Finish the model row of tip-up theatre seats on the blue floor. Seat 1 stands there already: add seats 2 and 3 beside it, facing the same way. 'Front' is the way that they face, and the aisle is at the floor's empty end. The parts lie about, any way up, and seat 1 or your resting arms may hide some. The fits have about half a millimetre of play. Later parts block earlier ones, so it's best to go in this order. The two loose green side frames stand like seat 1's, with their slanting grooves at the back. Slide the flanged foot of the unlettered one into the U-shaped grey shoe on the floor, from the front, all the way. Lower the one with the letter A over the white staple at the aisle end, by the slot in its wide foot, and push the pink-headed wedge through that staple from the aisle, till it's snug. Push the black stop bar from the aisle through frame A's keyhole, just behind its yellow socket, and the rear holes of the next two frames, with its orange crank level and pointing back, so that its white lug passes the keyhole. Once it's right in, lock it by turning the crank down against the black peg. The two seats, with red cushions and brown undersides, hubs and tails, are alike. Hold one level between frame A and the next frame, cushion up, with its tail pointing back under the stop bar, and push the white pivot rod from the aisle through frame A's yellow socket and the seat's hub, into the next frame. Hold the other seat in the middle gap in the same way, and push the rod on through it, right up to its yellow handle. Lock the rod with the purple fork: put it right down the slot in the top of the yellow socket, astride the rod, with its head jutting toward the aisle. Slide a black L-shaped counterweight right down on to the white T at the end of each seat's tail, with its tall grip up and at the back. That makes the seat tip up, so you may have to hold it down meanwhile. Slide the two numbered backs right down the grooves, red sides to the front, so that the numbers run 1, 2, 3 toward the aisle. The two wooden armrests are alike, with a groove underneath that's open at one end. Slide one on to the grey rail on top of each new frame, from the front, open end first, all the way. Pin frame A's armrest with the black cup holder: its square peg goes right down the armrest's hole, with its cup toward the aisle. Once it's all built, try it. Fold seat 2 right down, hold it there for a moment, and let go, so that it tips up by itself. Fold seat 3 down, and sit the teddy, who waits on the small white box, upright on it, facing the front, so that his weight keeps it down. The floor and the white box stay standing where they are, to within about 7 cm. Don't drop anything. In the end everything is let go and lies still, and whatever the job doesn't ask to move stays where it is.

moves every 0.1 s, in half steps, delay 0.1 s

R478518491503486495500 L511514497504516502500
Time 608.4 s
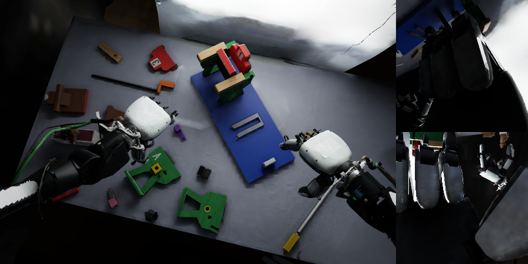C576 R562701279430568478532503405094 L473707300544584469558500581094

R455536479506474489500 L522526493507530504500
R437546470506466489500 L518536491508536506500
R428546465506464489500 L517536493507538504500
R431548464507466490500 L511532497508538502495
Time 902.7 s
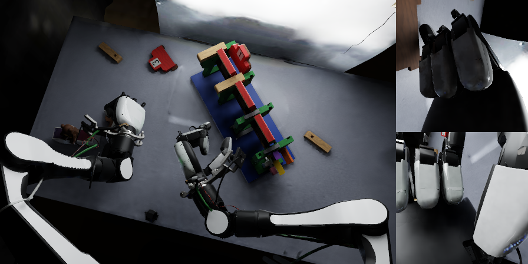C576 R514706302548569555578495438045 L439741322485599506535500594077

L499506502500500500460
L499502502500500500460
L498502504500500500460
L499502502499500502460
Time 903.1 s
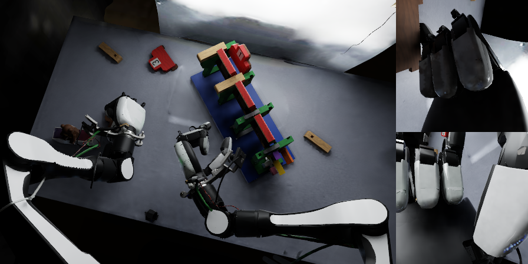C576 R514706302548569555578495438045 L439741322485599506535499594065

L500502500499500502460
L500502500500500500460
hold
hold
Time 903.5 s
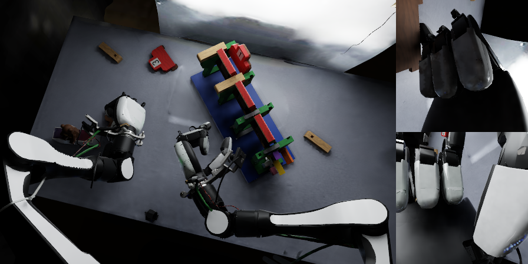C576 R514706302548569555578495438045 L439741322485599506535499594065

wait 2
R496500498505494487500
R492498494509488473500
R486504488509484469506 L503474499
R485508485509484469506 L503448499
R485508485508486472507 L527438500496500495490
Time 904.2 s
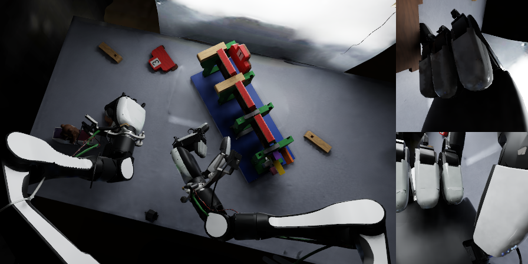C576 R512704301555555563581485443046 L439740321485599504535501594065

R488506489507488477506 L549440505495500493490
R491504491506490480505 L557454503494502490490
R493504492506490480506 L563464496493504487490
R493504492506490480506 L566468494491504486490
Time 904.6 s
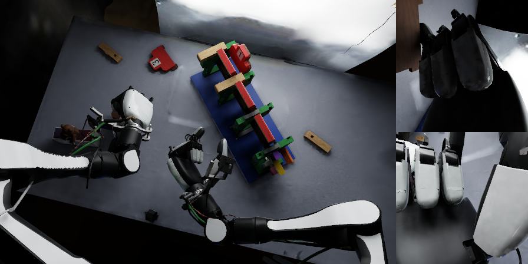C576 R510704299557541571582474449048 L448731321489599499536505593065

R491506491506490480505 L571464498491504486490
R494506495504494488500 L545474501496502491490
R494506495504494488506 L546472499494504490490
R492504494507490483505 L552468495491504491490
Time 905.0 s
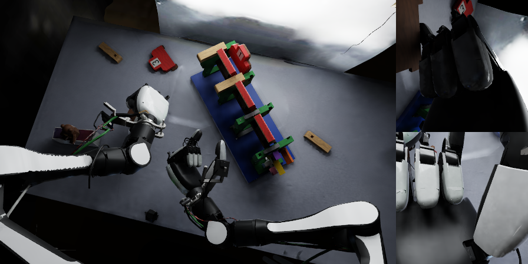C576 R508705298557531576581466453050 L459727320496600493538508592065

R491504491506490480505 L571460498492506485490
R497506494502494488500 L546474499495504488490
R498504495504494488505 L545474496494504490490
R495504493507492481505 L553468494490506488490
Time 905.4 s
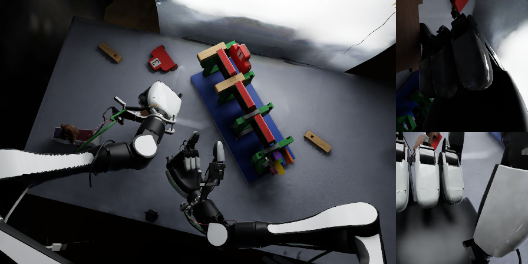C576 R506705297555521581580459456051 L469722319502599486542512590065

R493506492507492479505 L570458496490506484490
R498506495502496488500 L547470497495504488490
R496504495504494488500 L545470496493504487490
R495504493507490481500 L550464494491506486490
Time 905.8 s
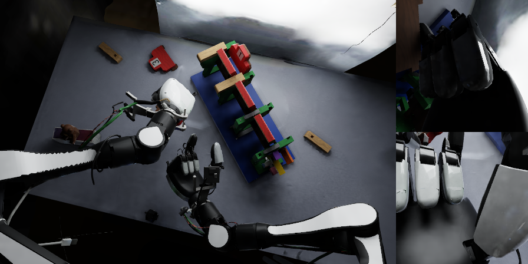C576 R505705295553511584577452458052 L479716317509597479546515587065

R496506491507490479500 L564456497491508482490
R497508494507492479500 L566456494489508483490
R497506494508492480500 L567458488487508482490
R498508495507492481500 L562462489489508483490
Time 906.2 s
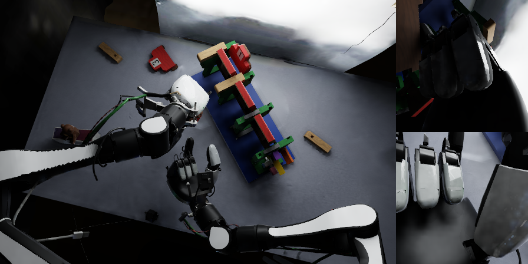C576 R503705294547499588573444461052 L491709315517594469552517583065

R500506496504494488500 L539474495494504490490
R504504500 L531482493495502493490
R506502501 L527486487494504495490
R504502500 L527488487494504495490
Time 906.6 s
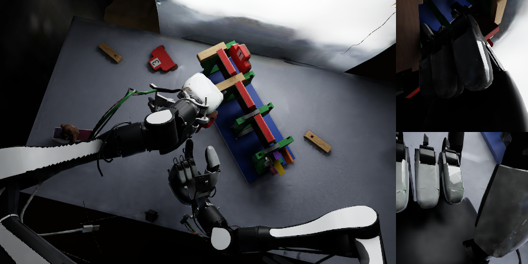C576 R502706293544494590570440461052 L499705312523590463557518580065

R504502502 L524490488494504495490
R504502502 L518492491496502495490
L513492496
L511492497499502497490
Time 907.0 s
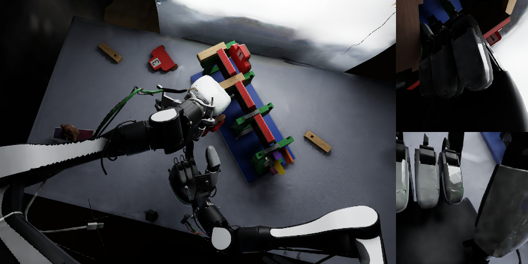C576 R502706293544494590570440461052 L504704310525588459559520578065

L512492495497502496490
L512492495
L511492497499502497490
L506494497
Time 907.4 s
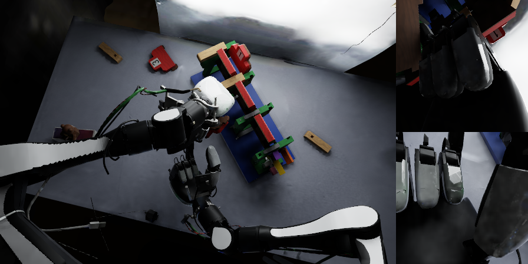C576 R503706293544494590570440461052 L506703308526586457560521577065

hold
L499496502
L498496504
L499496502
L497498501
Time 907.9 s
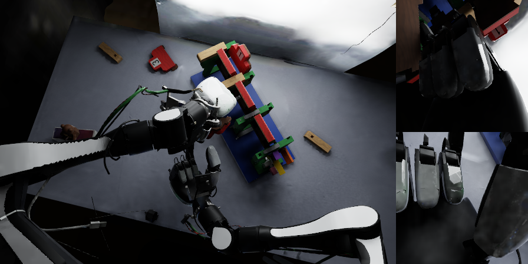C576 R503706293544494590570440461052 L507703308526586456561520576065

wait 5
R505494512501500498500
R510490523
R512488524503502499500
R510488523
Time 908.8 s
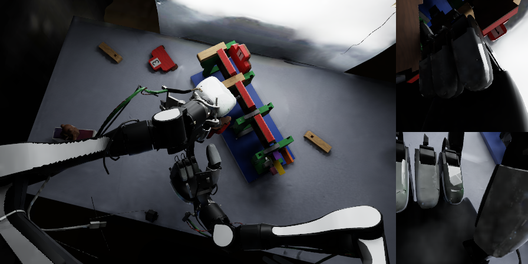C576 R503705295543494590570439462052 L507703308527586456561520577065

R507492522
R504492518
R504494513
R503494511
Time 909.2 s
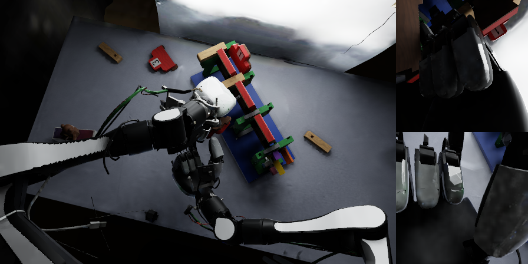C576 R504704298544492589569439461052 L507703308527586456561520577065

R504494513
R505492516
R505494516
R503496511503500499460
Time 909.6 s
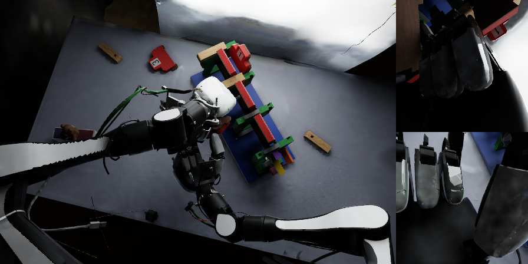C576 R505703301544492590569439461052 L507703308527586456561520577065

R502498505503500499460
R501498503500500500460
R499498502500500500463
R500498500500500500463
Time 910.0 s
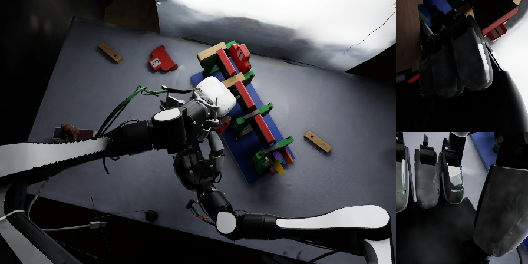C576 R505703301544492590569439461041 L507703308527586456561520577065

R500498500500500500463
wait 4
L500500500500500500524
L500500500500500500524
L500500500500500500521
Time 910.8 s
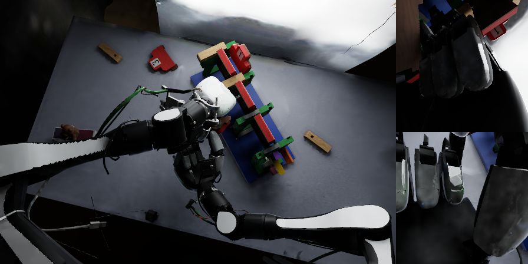C576 R505703302544492590569439461041 L507703308527586456561520577068

L500500500500500500512
L500500500500500500508
L500500500500500500506
L500500500500500500505
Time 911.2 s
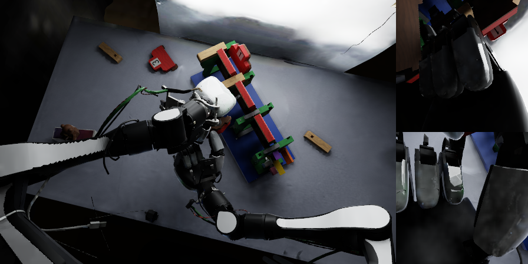C576 R505703302544492590569439461041 L507703308527586456561520577079

L500500500500500500505
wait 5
L492482512
L482462522
L470460541501490498500
L461468554502480496500
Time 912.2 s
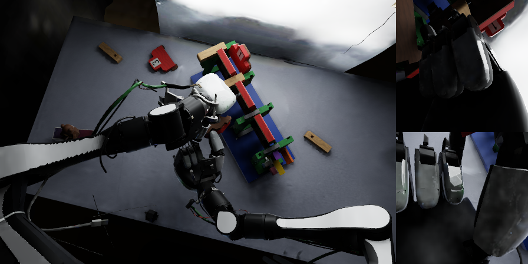C576 R505703302544492590569439461041 L506698310526586456562520576080

L455494560502470496496
L453514564503464495500
L468518540501478498500
R514482512500508513490 L469522538501478498500
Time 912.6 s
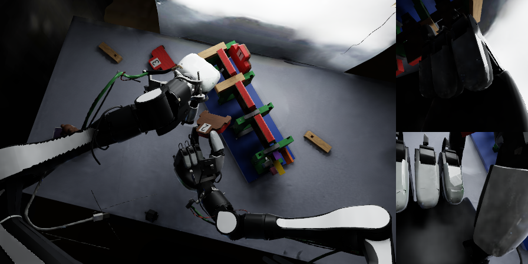C576 R505703302544492590569439461041 L499697321537585463548517586080

R527466521497514528490 L471526548504468493500
R532452526500516531490 L463536558503464495494
R535450525500516531490 L459540558503464495494
R535456523497516532490 L458542559505464496492
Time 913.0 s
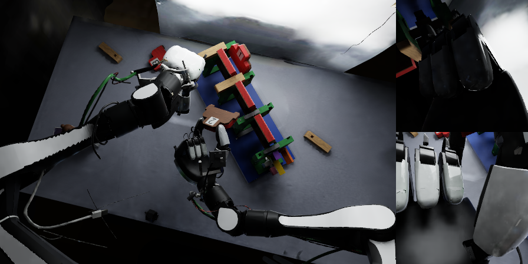C576 R510697305553504585575452456041 L494702330549583474529513595078

R535456523497516532490 L460542556505466496494
R535458523497516532490 L461544554504466493493
R535460520497514532490 L458544555505466494495
R535464520495514531490 L455546553505464494492
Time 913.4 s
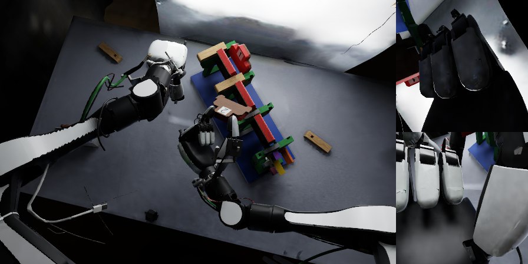C576 R517690310559520578580469448041 L487709341560579490505508600070

R534468522495514531490 L455546553505464494494
R534470522495514531490 L454546550505466494493
R534472522493514530490 L454546550508466493495
R536476521491516531490 L451546547508466493500
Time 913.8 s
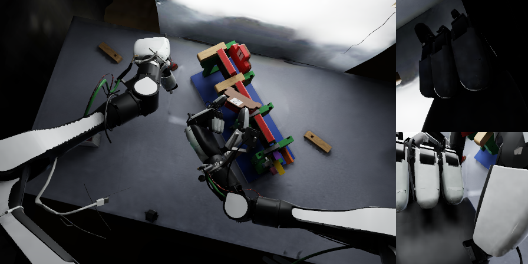C576 R523684314560538570579485441041 L480717351566574509481505598063

R538478522489516530490 L449548546508466493500
R537482524489516530490 L450546544509466491500
R539484525488518528490 L451546542511468492500
R536488526486518527490 L450546540511468492500
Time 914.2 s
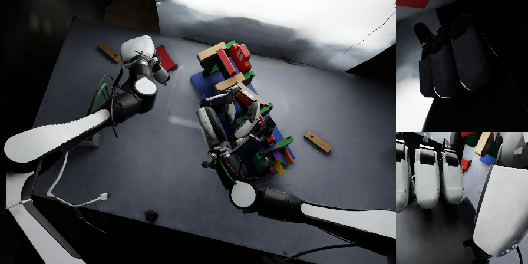C576 R530681318557557559574496433040 L472725359568567530458502591062

R538492526485518528490 L449546537512468490500
R538494526486518527490 L466530523506480497500
R538498526484518526490 L483514507501494503500
R535504525482516527490 L496502503
